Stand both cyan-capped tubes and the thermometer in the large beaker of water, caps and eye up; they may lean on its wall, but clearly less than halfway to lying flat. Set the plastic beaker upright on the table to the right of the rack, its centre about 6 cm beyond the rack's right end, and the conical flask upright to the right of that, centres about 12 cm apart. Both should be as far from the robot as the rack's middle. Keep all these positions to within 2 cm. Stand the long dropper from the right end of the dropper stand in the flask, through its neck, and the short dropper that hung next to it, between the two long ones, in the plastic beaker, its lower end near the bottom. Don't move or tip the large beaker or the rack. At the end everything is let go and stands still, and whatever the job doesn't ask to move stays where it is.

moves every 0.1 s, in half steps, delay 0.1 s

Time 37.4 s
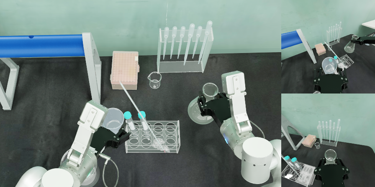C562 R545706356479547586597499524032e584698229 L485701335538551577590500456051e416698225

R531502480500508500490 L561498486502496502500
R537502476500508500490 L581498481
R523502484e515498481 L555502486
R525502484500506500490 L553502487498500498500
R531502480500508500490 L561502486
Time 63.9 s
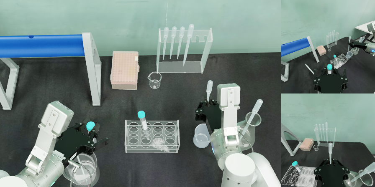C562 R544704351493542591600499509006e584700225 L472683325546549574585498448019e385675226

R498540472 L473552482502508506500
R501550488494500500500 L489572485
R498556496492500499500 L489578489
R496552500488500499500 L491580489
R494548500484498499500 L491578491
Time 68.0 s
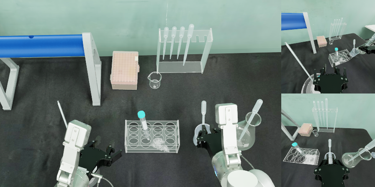C562 R544718335492560580600499510014e586700217 L479710326534555577594487468031e398688223

R506490476 L563502538494484492500
R505494486 L538500524496490494500
R505496488500500500540e520490497 L533502518496492494500
R505496490500500500540e524488498 L527508522496490496500
R505498490500500498540 L533506520496490496500
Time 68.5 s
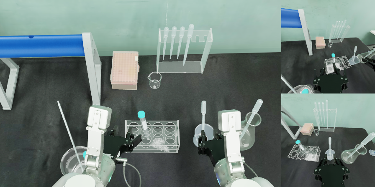C562 R545715331492560580599500510036e588700214 L490710334528557578596481479031e415696231

R501498490500500500525 L525504518498490498500
R501498490500500500513 L521502515498492496500
R504498494 L513504509
R504500496e516490505 L510504507498496498500
R504500496e520488505 L509504509
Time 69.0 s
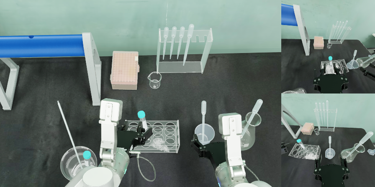C562 R545715329492560580599500510070e590699213 L496711337525558578596478486031e424697234

R504498496 L511504509498496498500
R502496496 L509504509498494498500
R502498496 L511502509498494498500
R504500496 L506502506
R504500498
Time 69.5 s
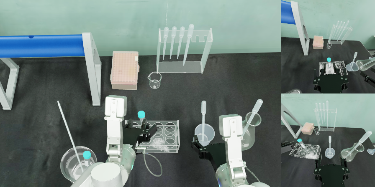C562 R545714328492560580599499510070e592697213 L499712339523559578596476490031e428698236

R504500500
Re508494505
hold
hold
hold
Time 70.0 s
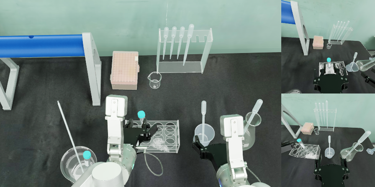C562 R546714328492560580599499510070e593697213 L499712339523559578597476490031e428698236

hold
L503510514
L508520528
L512526537
L513528539500500502500
L508522534
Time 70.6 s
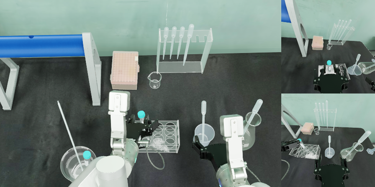C562 R545714328492560580599499510070e593697213 L500716345522559578597476490031e430697239

L508516526
L505508514500502500484
L502502504500502500484
L500500500500500500489
hold
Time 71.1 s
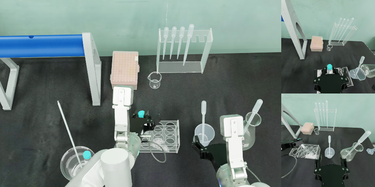C562 R545714328492560580599499510070e593697213 L502719349522559578597477490020e431696242

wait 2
L500486502504500504506
L500474502510500505500
L500452502514500507500
L498442502514500507500
L497426508512502505500
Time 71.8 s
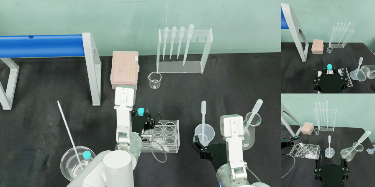C562 R545714328492560580599499510070e593697213 L501713349519554582598482489020e431695243

L495420512508502503500
L491414519
L491412519
L493430516
L495448512e502484524
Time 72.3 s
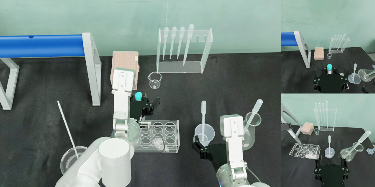C562 R545714328492560580599499510070e593697213 L500695352519551584598485487020e432692248

L496476504e497488516
L496488504
L500498500
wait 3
L485496487500502500500
L470494476502506500500
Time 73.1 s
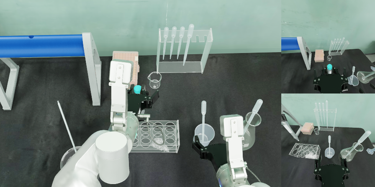C562 R545714328492560580599499510070e593697213 L499690353519551584598484487020e431691249

L450492465504508502500
L441492458504510502500
L441490456504510502500
L441492456504510502500
L441490456504512502500
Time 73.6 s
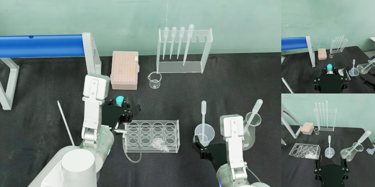C562 R545714328492560580599499510070e593697213 L487688343526548584597486478020e416691242

L437492454504510502500
L456494471504506502500
L458494469504506502500
L451490461504510500500
L439490454504510502500
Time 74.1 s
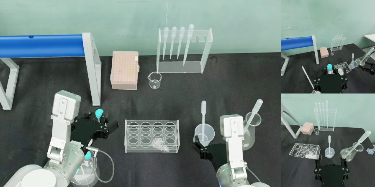C562 R545714328492560580599499510070e593697213 L476685334533545583594487469020e400687230

L456496471502506502500
L456496469502506502500
L449492459504508502500
L437492454504510504500
L462500470502506502500
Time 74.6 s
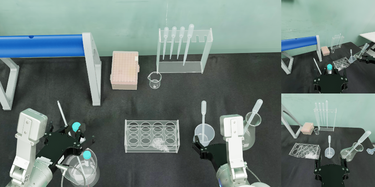C562 R545714328492560580599499510070e593697213 L464682325540542581591488461020e384675216

L469524478500504504500
L474540470500506502500
L478560475
L493572482
L501580488
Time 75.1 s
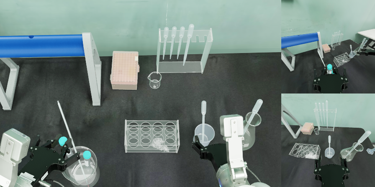C562 R545714328492560580599499510070e593697213 L457690319542541581590491457020e376664206

L503580488
L503560490
L503550490
L501544492
L501546492
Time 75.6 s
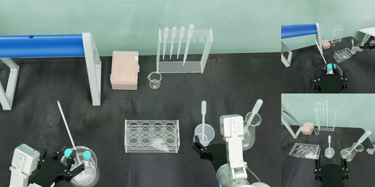C562 R545714328492560580599499510070e593697213 L457704317542542580590491457020e378667203

L502532494
L502526496
L502522496
L502522496
L502516498
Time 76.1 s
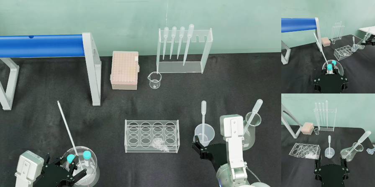C562 R545714328492560580599499510070e593697213 L458711316542542580590491458020e379669202

L502514498
L500514498
L500516498
L500516498
L502510498500500500514
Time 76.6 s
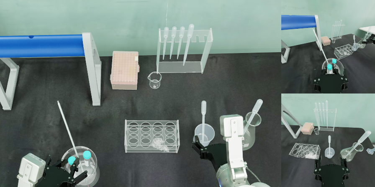C562 R545714328492560580599499510070e593697213 L458714316542542580590490458020e380670202

L502504498500500500505
hold
hold
hold
hold
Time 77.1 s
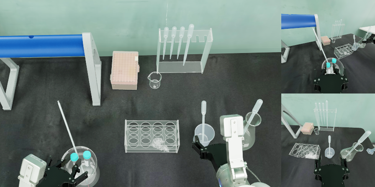C562 R545714328492560580599499510070e593697213 L458715316542542580590491458025e380670202

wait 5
L498492494
L495484488
L489472481
L484468473502500500500
L482464465508500497500
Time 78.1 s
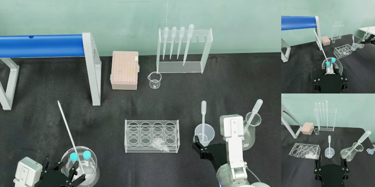C562 R545714328492560580599499510070e593697213 L456711313542542581590490458025e377665201

L481466459510502495500
L481476459510502495500
L484480463512502495500
L488488469508502495540
L492494476504502498540
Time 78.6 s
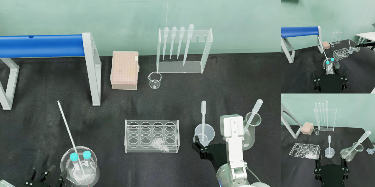C562 R545714328492560580599499510070e593697213 L452703305544530584590490457030e371648200

L497500488502500500534
L500502496500500500516
L502500498500500500506
hold
hold
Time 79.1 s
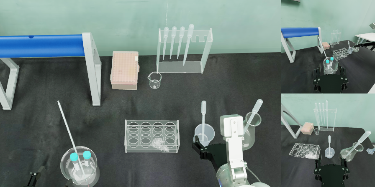C562 R545714328492560580599499510070e593697213 L451702302544529585590490457070e370643202

hold
hold
hold
hold
hold
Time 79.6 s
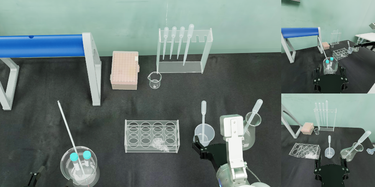C562 R545714328492560580599499510070e593697213 L451702302544529585589490456070e370643202

hold
hold
hold
hold
hold
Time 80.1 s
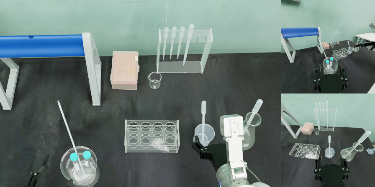C562 R545714328492560580599499510070e593697213 L451702302545529585589490456070e370643202

hold
hold
hold
hold
hold
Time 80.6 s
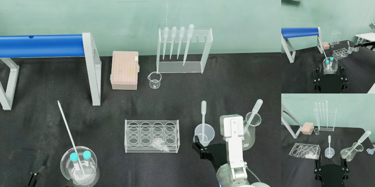C562 R545714328492560580599499510070e593697213 L451702302545529585589490456070e370643202

done
